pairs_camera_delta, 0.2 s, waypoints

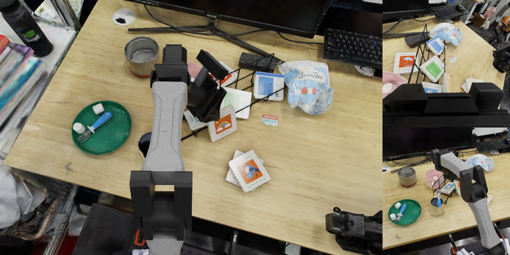R 60 -37 727, 72 11 69, 47 65 -60, 37. Camera 753, 0 -41 -91

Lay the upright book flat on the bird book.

position x=+13 y=+1 z=+17 rotation rx=+0.5 ry=-0.4 rz=+0.1 grip=-1
